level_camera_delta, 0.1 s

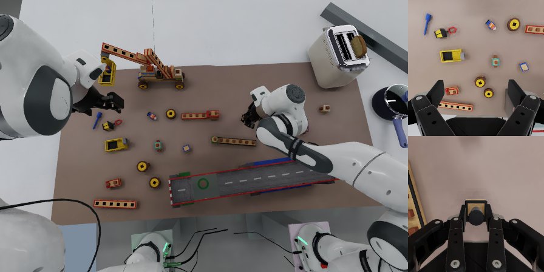R 213 881 297, -25 96 8, 27 -1 96, 31. L -305 562 209, -3 100 2, 99 2 10, 87. Camera 934, 1 97 23, 100 -1 0

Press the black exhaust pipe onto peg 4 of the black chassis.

R485486460500492499470
